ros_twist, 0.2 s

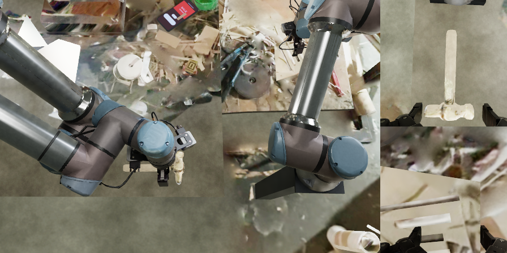R 655 -457 7, -16 -2 -99, 97 17 -16, 88. L -7 110 406, 1 0 -100, 100 3 1, 88. Camera -180 26 1357, 30 1 -95, 2 -100 0

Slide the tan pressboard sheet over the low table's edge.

right_twist: {linear: {x: -0.091, y: -0.020, z: 0.000}, angular: {x: -0.01, y: 0.00, z: -0.10}}
right_gripper: {position: 0.088}
left_twist: {linear: {x: 0.000, y: 0.000, z: 0.000}, angular: {x: 0.00, y: 0.00, z: 0.00}}
left_gripper: {position: 0.088}
